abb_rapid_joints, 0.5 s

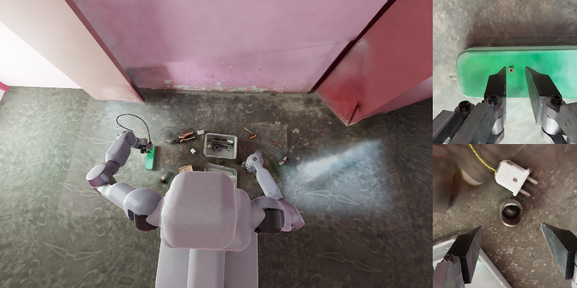R joints -69 57 6 99 107 -34 74, 282 -250 70, 0 0 -100, -50 -87 0, 59. L joints 29 -33 33 -52 6 -10 56, 398 501 71, 0 -14 -99, -100 -3 0, 18. Camera 40 -36 1433, 30 2 -95, 4 -100 -1
T_ROB_R: MoveAbsJ [-68.9,57.0,5.9,98.6,107.5,-34.1,74.4], vmax, fine, tool0;
T_ROB_R: g_MoveTo 58.8;
T_ROB_L: MoveAbsJ [28.7,-32.9,33.4,-52.3,6.1,-10.0,55.6], vmax, fine, tool0;
T_ROB_L: g_MoveTo 18.1;

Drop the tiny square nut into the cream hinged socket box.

T_ROB_R: g_MoveTo 57.6;
T_ROB_L: MoveAbsJ [28.4,-33.3,33.4,-51.0,6.1,-10.2,55.7], vmax, fine, tool0;
T_ROB_L: g_MoveTo 18.9;
